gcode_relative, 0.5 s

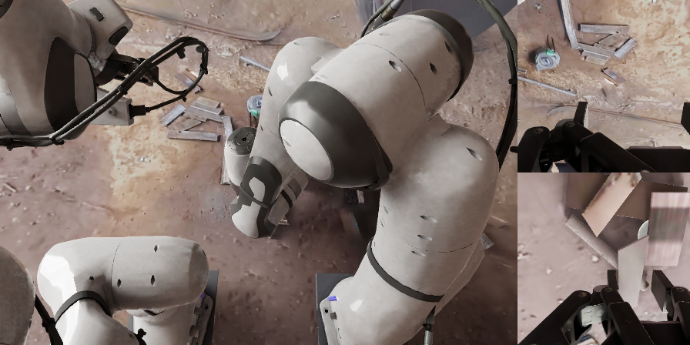R 261 47 31, 0 0 -100, -89 46 0, 39. L 343 269 443, 47 -1 -88, 3 100 0, 89. Camera -114 -2 969, 45 3 -89, 3 -100 -2

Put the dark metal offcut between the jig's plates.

T1 G91 G1 X-0.4 Y-0.5 Z-0.2 A0.0 B0.0 C0.0 S39.9
